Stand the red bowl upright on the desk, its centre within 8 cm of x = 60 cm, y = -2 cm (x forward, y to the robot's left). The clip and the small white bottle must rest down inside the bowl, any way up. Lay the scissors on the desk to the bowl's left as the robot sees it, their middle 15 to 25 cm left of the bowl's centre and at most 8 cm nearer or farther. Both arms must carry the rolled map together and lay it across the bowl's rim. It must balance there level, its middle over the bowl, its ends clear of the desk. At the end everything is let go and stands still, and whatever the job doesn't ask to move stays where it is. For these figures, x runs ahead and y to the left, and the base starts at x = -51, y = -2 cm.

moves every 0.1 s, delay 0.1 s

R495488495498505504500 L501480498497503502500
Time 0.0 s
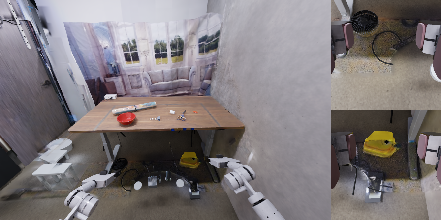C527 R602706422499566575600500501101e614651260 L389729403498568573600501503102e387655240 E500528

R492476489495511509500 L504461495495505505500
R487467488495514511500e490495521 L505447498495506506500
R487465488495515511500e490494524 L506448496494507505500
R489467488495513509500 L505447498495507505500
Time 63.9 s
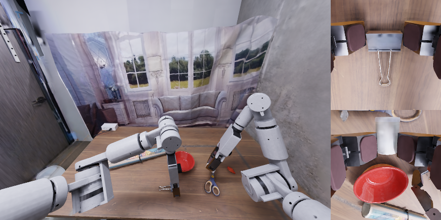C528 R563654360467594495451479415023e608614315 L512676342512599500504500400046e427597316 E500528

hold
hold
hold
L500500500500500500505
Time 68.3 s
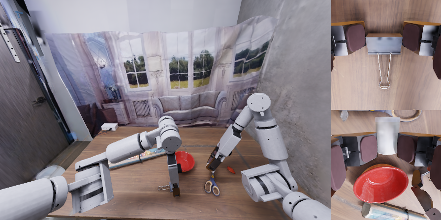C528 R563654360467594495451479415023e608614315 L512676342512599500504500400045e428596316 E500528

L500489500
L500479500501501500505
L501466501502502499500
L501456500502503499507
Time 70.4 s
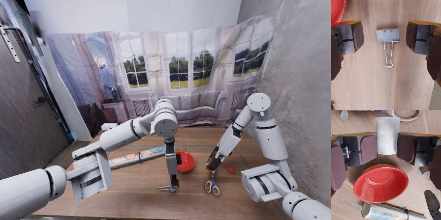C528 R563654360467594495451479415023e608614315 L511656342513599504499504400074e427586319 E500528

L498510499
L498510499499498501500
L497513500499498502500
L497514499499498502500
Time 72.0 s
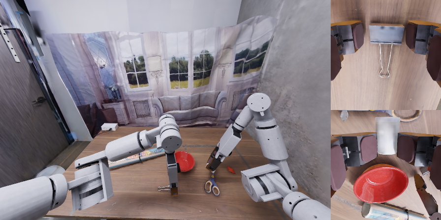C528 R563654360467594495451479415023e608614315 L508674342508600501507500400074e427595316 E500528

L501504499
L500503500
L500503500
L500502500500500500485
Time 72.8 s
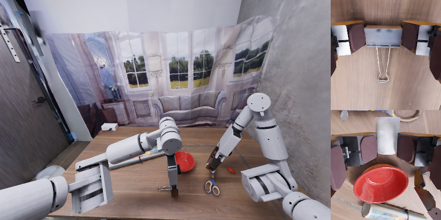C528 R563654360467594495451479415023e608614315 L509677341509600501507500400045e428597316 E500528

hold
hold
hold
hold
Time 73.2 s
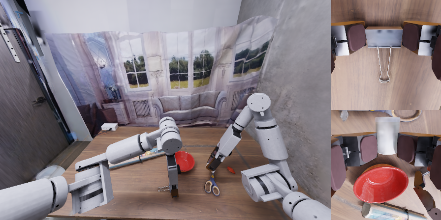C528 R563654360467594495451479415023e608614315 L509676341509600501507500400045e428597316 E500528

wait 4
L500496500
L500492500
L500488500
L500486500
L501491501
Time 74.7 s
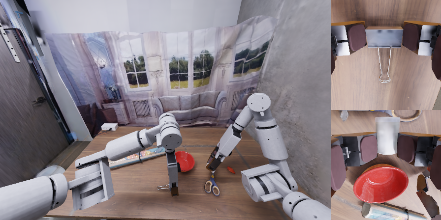C528 R563654360467594495451479415023e608614315 L509672341509600500507500400046e428593317 E500528

L502469504502503496500
L504462507502504494500
L509457515503505491500
L513456521504507489500
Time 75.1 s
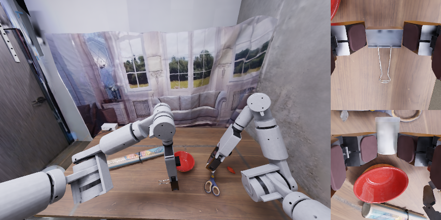C528 R563654360467594495451479415023e608614315 L510658343516599502502502400046e425589319 E500528

L508474514503504494500
L501493504
hold
hold
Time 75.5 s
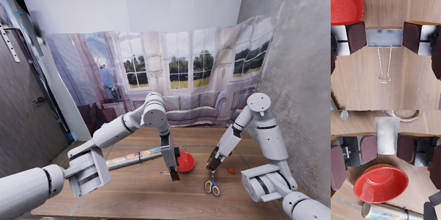C528 R563654360467594495451479415023e608614315 L513649348523597505497506400046e422586321 E500528

hold
L502500502501501499500e499500500
L506501507502505498500e498500501
L512504513505510498500e497498501
L517505520507513497500e497497502
L519506525509516497500e495497502
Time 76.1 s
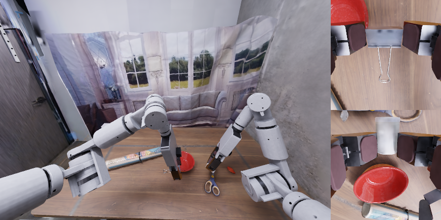C528 R563654360467594495451479415023e608614315 L517651351527596507486511402046e421586321 E500528

L520506529511518497500e494497503
L521505532513519497500e493497503
L519504534513519497500e493497503
L517504533513518498500e493498503
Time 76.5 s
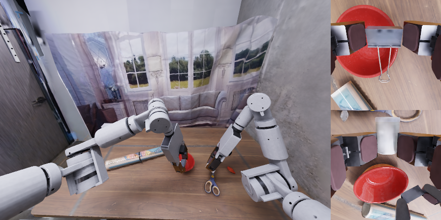C528 R563654360467594495451479415023e608614315 L526653364534593515461529413046e419585322 E500528

L514503531513516499500e494498502
L511502526512514499500e495498502
L508501520509511500500e496498502
L504501512505506500500e499498501
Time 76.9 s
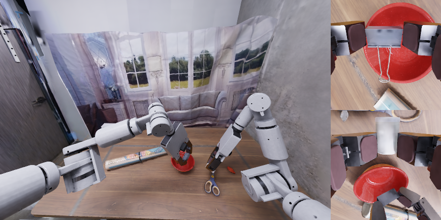C528 R563654360467594495451479415023e608614315 L532654376540589523443544431046e417584323 E500528

L501500505e499499500
hold
hold
hold
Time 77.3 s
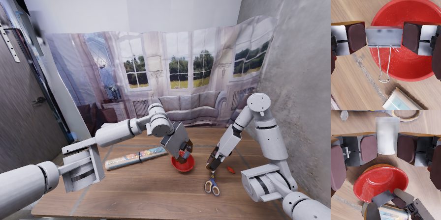C528 R563654360467594495451479415023e608614315 L532654378541588524441546434046e417584323 E500528

hold
L501505499500500502500
L502511498500500504500
L503513496500501504500e520513491
L502509497e517519489
L503511494499500501500
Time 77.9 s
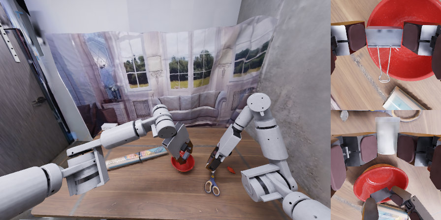C528 R563654360467594495451479415023e608614315 L533657379537590525438544435046e422585321 E500528

L502513497500500503500
L501514497500500504500e516509491
L501508497e513511491
L503509496
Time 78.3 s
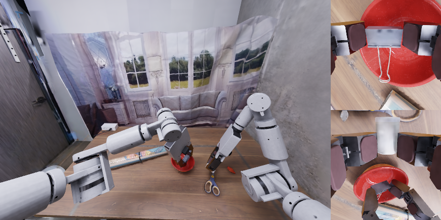C528 R563654360467594495451479415023e608614315 L533662377533591525436541435046e427589318 E500528

L501513499
L500515499
L500509499
L500506499
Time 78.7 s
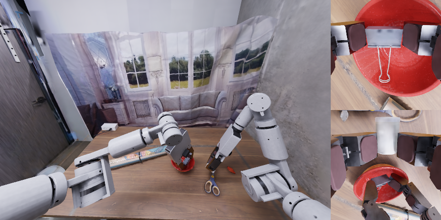C528 R563654360467594495451479415023e608614315 L534666377533591524436541435046e428593317 E500528

L501505500
L500503500500500501515
L499500500500500501515
hold
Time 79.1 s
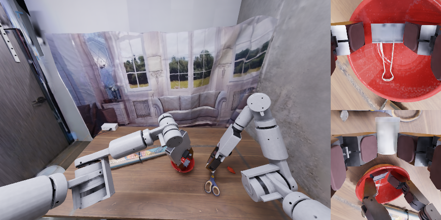C528 R563654360467594495451479415023e608614315 L533669377533591524436540434057e428593317 E500528

L500499500
hold
L500499500
L500498500
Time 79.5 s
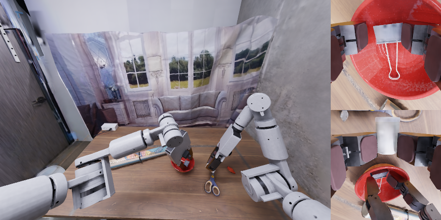C528 R563654360467594495451479415023e608614315 L533668377533591524436540434058e428593317 E500528

L500498500
L499489499
L498479498500499500500
L494466498499496499539
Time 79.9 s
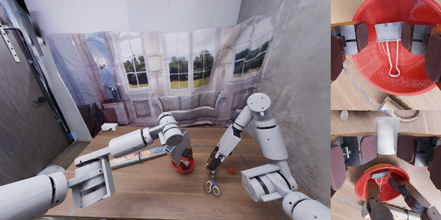C528 R563654360467594495451479415023e608614315 L533666376532592524436540434058e428591317 E500528

L489457499498495500539
L483454500497494500513
L477453502497492500500
L487472502499496499500
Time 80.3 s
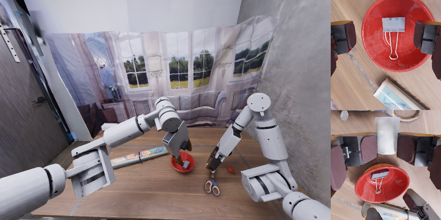C528 R563654360467594495451479415023e608614315 L527649375530592523442537427095e427583320 E500528

L497491502
hold
hold
hold
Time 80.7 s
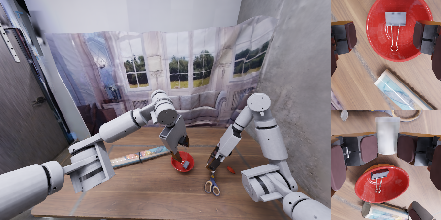C528 R563654360467594495451479415023e608614315 L525644376531592524444538426096e424581321 E500528

hold
L487502503498496500500e495502501
L450509511492486500500e476512506
L403516520485474499500e452523509
L364519522481464499500e432531507
L341518516481459500500e421533501
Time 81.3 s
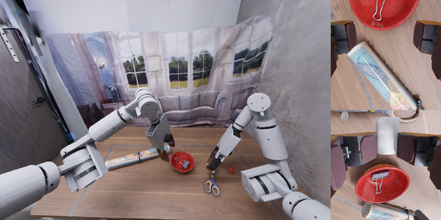C528 R563654360467594495451479415023e608614315 L496648380526595517468525409096e411587323 E500528

L333514505483458501500e419531493
L344509494487462502500e425525487
L374504487491470502500e440518485
L422501489495481502500e463510489
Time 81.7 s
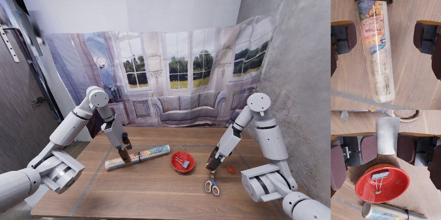C528 R563654360467594495451479415023e608614315 L430653379518598507524503403096e382598320 E500528

L470500495498492501500e485503495
L495500499
hold
hold
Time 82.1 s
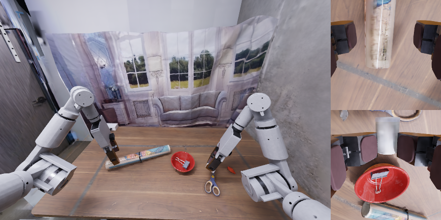C528 R563654360467594495451479415023e607613315 L417653377516599506535500406096e374600318 E500528

hold
R492500504501500499500e495499501
R469503516503500495500e480493506
R442504529507499490500e462485510
R426502536512498487500e449480511
R423498536516498486500e446478508
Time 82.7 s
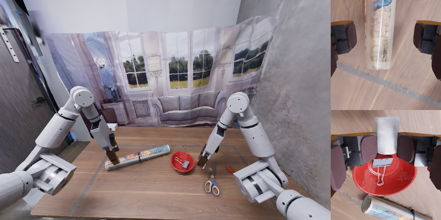C528 R546655369477597503449491414023e598610317 L417653377516599506535500406096e374600317 E500528

R432494529516497488500e453480504
R456494518511497493500e469486501
R482497506504499497500e487494500
R497499501
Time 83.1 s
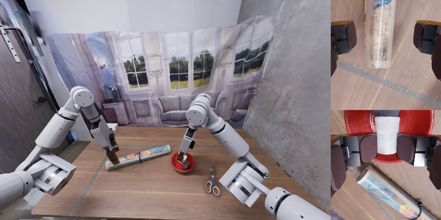C528 R523654379489597521452513413023e582603319 L417653377516599506535500406096e374600317 E500528

hold
hold
hold
R500506500498500499500
R500512500496500498500
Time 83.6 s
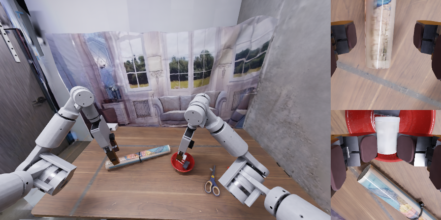C528 R523654379490597521452514414023e581602319 L417653377516599506535500406096e374600318 E500528

R500512500495500498500
R500512500495500498500
R500513500495500498500
R500513500495500498500
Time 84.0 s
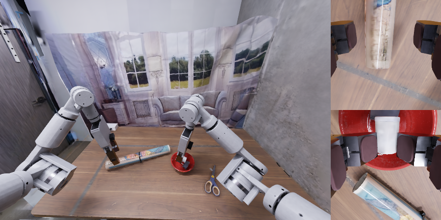C528 R523660379493599514452509413023e579600319 L417653377516599506535500406096e374600317 E500528

R500513500496500498500
R500513500496500498500e498491503
R500511500497500498500e499491503
R502511501
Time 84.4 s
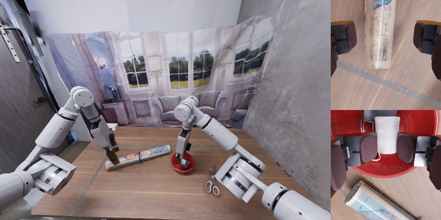C528 R523665379496600508452505412023e577597320 L417653377516599506535500406096e374600317 E500528

R501513500
R500513499499500500500
R500510500
R501508500
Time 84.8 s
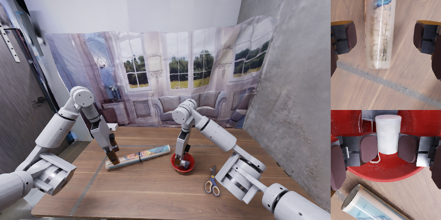C528 R522669379496600507452505412022e577598320 L417653377516599506535500406096e374600317 E500528

R501503499500500500524
R501500499500500500524
R500499500499500500507
Re502494503
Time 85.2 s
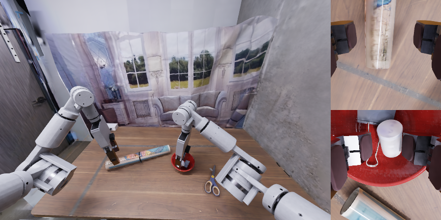C528 R523671379496600507452504412045e578598320 L417653377516599506535500406096e374600317 E500528

R500498500
R501498501
hold
R500499500
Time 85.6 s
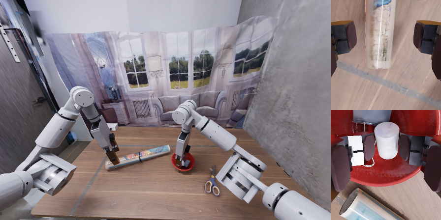C528 R523671379496600506452504412045e578597320 L417653377516599506535500406096e374600317 E500528

R501490499501499500500
R501481499502498500500
R503469498504496502540
R507461497505495503540
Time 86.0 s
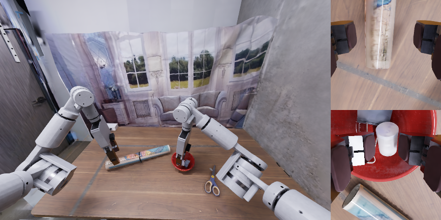C528 R523665378496600508454505411057e580596321 L417653377516599506535500406096e374600317 E500528

R515457493508494504532
R520456489510492505519
R513476493505495503507
R504493499
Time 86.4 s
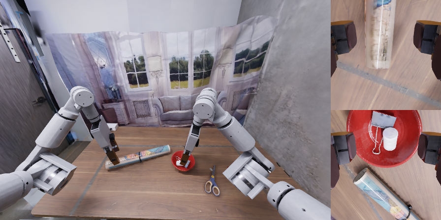C528 R530648375489598518462512408101e587598322 L417653377516599506535500406096e374600318 E500528

hold
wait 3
B501505500
B501510500
B501515500
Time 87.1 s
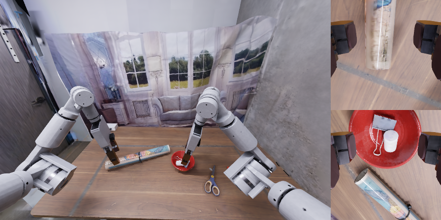C528 R530648375489598518462512408101e588598322 L417653377516599506535500406096e373600318 E500528

B502519500
B502520500
B502521500
B502521500
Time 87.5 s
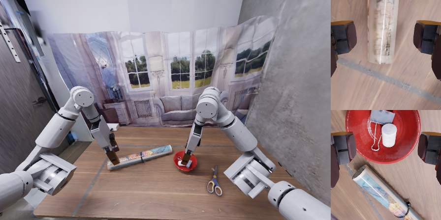C527 R534651374489598518462512408101e592601320 L421656376516599506535500406096e378603317 E500528

B502521500
B502521500
B502520500
B502520500
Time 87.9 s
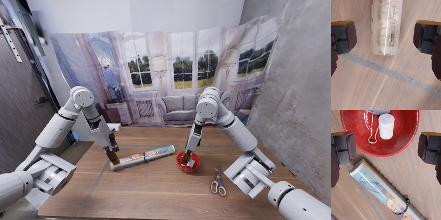C528 R526646376489598518462512408101e584597322 L413652378516599506535500406096e369599319 E500528

B502520500
B502520500
B502520500
B502520500
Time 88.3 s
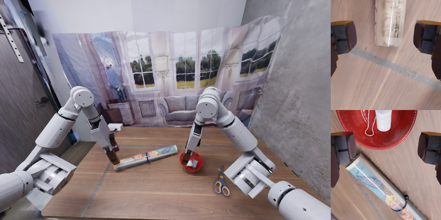C528 R534646376489598518462512408101e592597322 L421652377516599506535500406096e377599318 E500528

B502520500
B502521500
B502521500
B502521500
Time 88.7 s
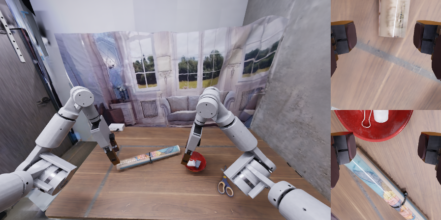C528 R535651377489598518462512409101e593601323 L422656379516599506534500406096e378603321 E500528

B502520500
B502520500
B502520500
B502520500
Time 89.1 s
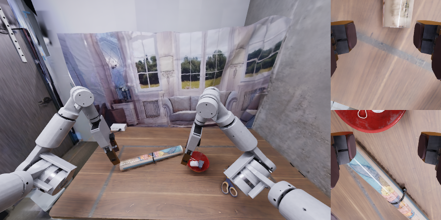C527 R535647378489598518463512408101e593597325 L422652379516599506536500407096e379599319 E500528

B502520500
B502520500
B502520500
B502521500
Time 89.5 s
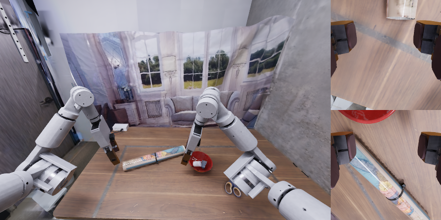C527 R532647376489598518461512409101e589598322 L419652379516599506534500406096e375599321 E500528

B502521500
B502521500
B502521500
B502515500
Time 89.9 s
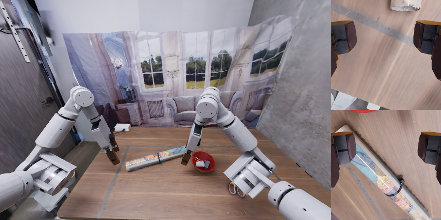C528 R534644378489598518462512408101e591594324 L421649380516599506534500406096e377596321 E500528

B501510500
B501505500
hold
hold
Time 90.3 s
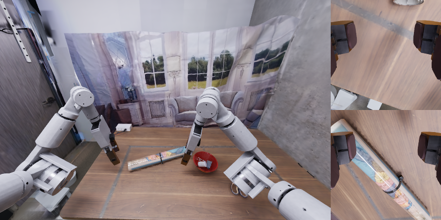C527 R532647376489598518462512408101e590598322 L419653378516599506534500406096e375600319 E500528

hold
R501501500e501501499
R504502499500497500500e504503499
R509503497499495500500e508504499
R514504496499493500500e512506499
R519506495498490501500e516508498
R523507494498488501500e519509497
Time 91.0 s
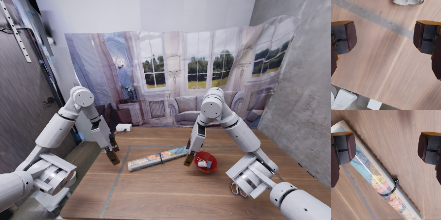C527 R536648374487598516471511405101e594600321 L419653378516599506534500406096e375600319 E500528

R527507493498487501500e522510496
R529508491498486501500e524510495
R532508490499485501500e527512494
R535508489500483502500e529513492
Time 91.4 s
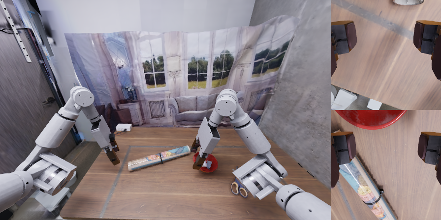C527 R547652371483598510492509401101e603604320 L419653378516599506534500406096e375600319 E500528

R537508487500482502500e530513490
R539507486500482502500e531512489
R540506486501481502500e531511488
R541505485502481503500e532512486
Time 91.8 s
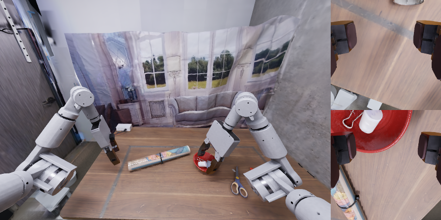C527 R563655366478598504521509403101e615609316 L419653378516599506534500406096e375600319 E500528

R541505484503481503500e532511484
R541504483504482502500e531510483
R540503483504482502500e529509483
R539503483504482501500e528507483
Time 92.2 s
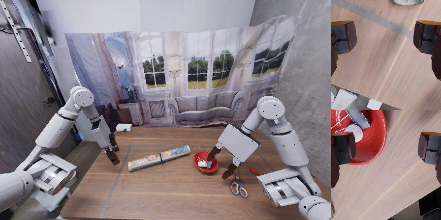C527 R580656359474597502549515414101e628613310 L419653378516599506534500406096e375600319 E500528

R537502483505483501500e527506482
R535501483505484501500e525506482
R533500483504486501500e522504483
R530500485504487500500e520503485
